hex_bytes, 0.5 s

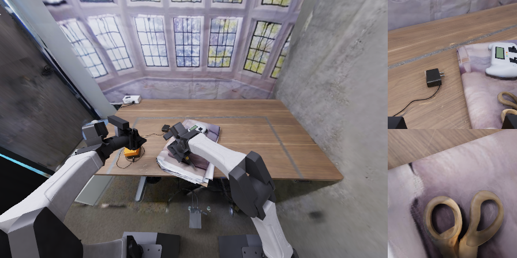R -73 592 334, -35 88 33, 70 1 72, 56. L -270 471 363, 46 41 79, 87 -3 -49, 30. Camera 640, -1 73 68, 100 2 0

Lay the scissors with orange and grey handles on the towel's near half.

7B57D54C97DE92B8043C380080080080080080099A
